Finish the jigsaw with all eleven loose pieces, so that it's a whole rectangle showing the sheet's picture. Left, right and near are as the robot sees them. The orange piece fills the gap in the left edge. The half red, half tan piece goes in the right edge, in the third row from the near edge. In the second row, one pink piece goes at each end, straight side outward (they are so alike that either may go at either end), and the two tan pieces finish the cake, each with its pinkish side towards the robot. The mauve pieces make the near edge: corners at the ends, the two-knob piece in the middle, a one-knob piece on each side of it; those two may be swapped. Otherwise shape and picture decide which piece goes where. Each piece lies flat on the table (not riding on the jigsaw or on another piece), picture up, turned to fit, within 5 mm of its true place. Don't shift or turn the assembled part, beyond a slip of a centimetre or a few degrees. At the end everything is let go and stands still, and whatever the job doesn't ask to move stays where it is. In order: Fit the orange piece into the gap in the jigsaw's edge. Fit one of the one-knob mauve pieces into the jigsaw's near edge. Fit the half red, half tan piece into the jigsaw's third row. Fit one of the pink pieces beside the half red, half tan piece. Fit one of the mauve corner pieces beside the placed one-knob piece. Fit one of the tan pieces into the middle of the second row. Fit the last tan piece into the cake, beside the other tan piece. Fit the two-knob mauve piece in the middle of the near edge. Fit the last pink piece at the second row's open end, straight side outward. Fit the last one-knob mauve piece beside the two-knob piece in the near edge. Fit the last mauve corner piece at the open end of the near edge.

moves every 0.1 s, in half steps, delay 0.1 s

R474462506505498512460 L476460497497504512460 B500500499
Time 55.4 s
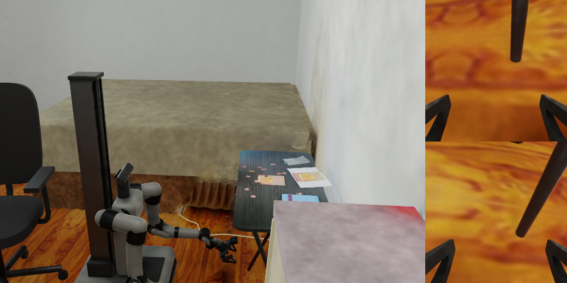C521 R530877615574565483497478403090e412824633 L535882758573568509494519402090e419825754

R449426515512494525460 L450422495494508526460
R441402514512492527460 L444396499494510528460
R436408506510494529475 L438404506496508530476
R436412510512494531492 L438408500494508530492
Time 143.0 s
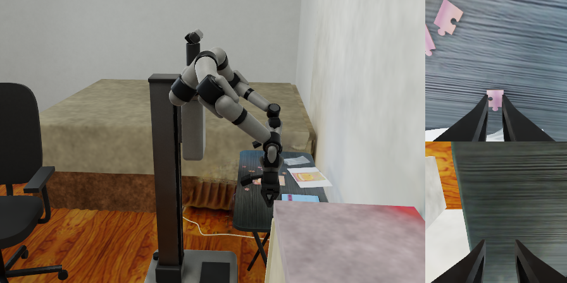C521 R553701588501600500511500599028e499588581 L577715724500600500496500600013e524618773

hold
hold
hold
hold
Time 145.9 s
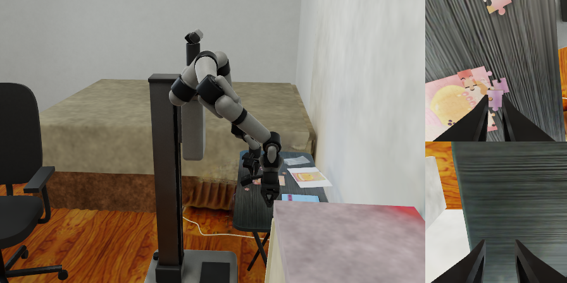C521 R553701587501600500511500599028e499588581 L547711674499600499408499540013e522643752

L495498482500476496490
L493498476500476498490e520500463
L495502482500472498490e518500465
L509500491500466496490
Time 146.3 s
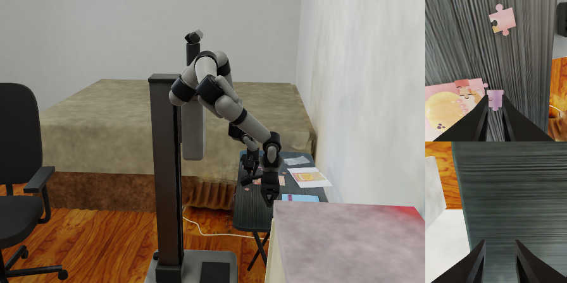C521 R553701587501600500511500599028e499588581 L544712671499600500403499524013e524645747

L510506495498478496490
L506510494498494498490
L508514498
L510514497
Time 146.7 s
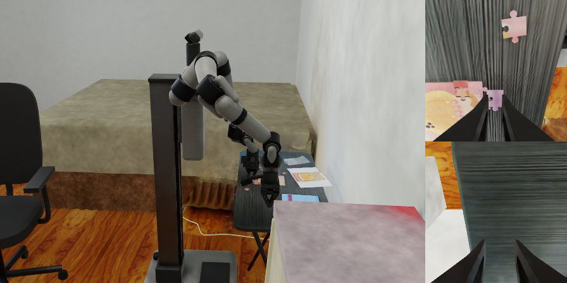C521 R553701587501600500511500599028e499588581 L545713671499600500401499512013e524646743

L508508498
L508502498
L510498497
L510498497
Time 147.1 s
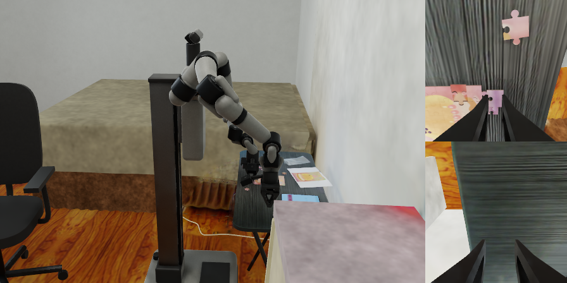C521 R553701587501600500511500599028e499588581 L544715671498600500401498511013e523647743

L510498497
L510498497
L508498500
L504498500
hold
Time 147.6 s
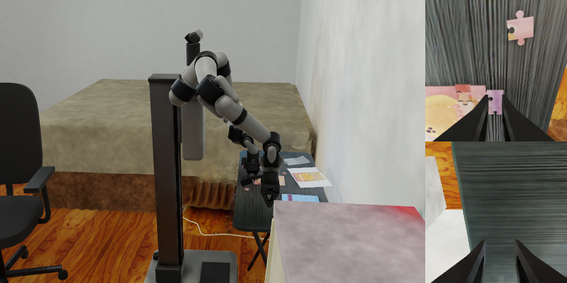C521 R553701587501600500511500599028e499588581 L545715670500600500401500512013e523648743

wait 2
L502502502500498500508
L502504502
L500506502
L498506500
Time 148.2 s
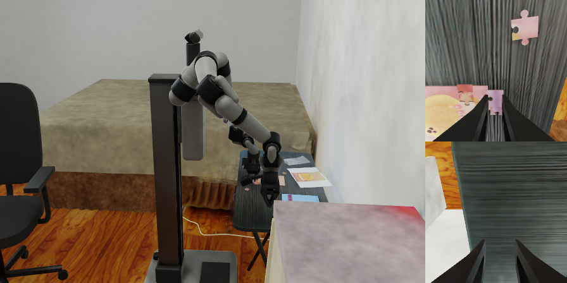C521 R553700587501600500511500599028e499588581 L546715670500600500401500511013e522648743

L500504500
L500502502
L500500500
hold
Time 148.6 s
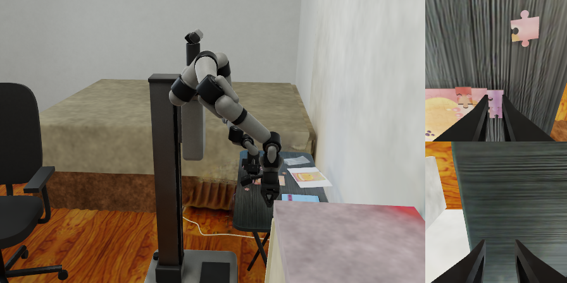C521 R553700587501600500511500599028e499588581 L546717671500600500401500511013e522649743

hold
hold
hold
hold
L500500502
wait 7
L500498500500500500514
L500500500500500500509
hold
hold
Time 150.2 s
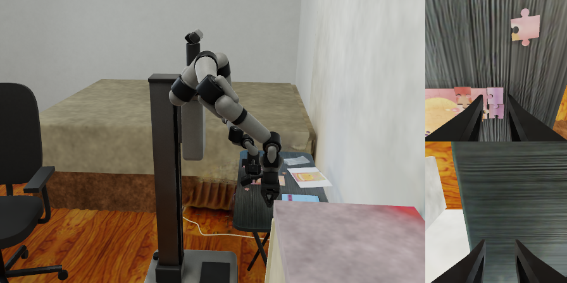C521 R553700587501600500511500599028e499588581 L546717671500600500401500511023e521649743

hold
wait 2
L500486500
L500474500
L500478502
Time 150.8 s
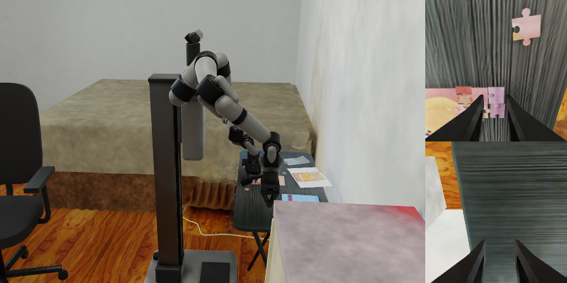C521 R553700587501600500511500599028e499588581 L546716671500600500401500511023e522648743

L498490500
L494498502
L494500502
L494500502
L494500502
L494498500
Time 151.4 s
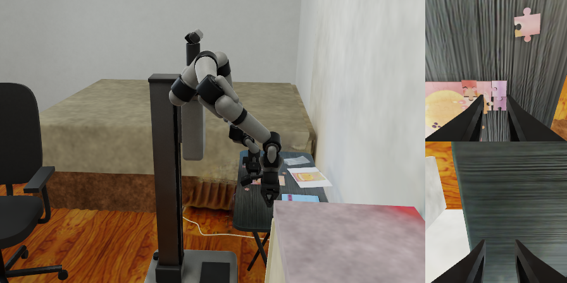C521 R553700587501600500511500599028e499588581 L547714671501600500401501511023e523647743

L496498500
hold
hold
hold
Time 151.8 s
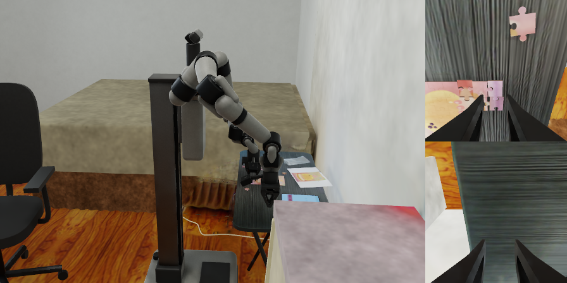C521 R553700587501600500511500599028e499588581 L546714671500600500401500511023e523647744

L519494511500500498512
L537488522500500500512
L556490537500500500507
L563492542
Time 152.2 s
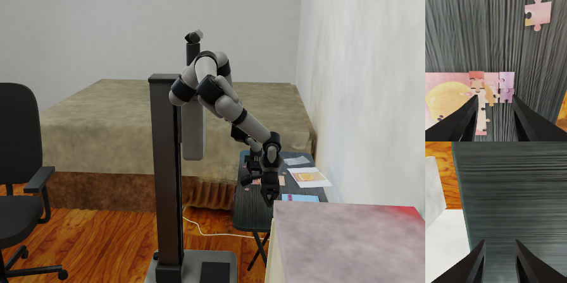C521 R553700587501600500511500599028e499588581 L551713673501600500401501511034e524646746

L548498537e508478526
L546500535e511478521
L558498537
L560498538
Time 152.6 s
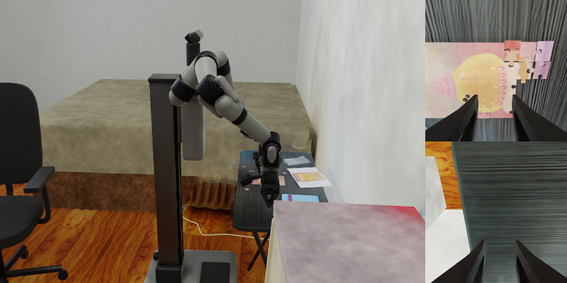C521 R553700587501600500511500599028e499588581 L561711680500600499401500511034e525642751

L554502539
L554504539
L552504537
L548504535e511480509
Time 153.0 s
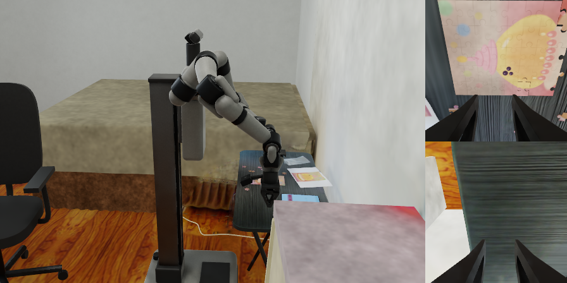C521 R553700587501600500511500599028e499588581 L573711688501600499401501511034e525640754

L546502531e512480507
L554496533
L535498520
L521502513
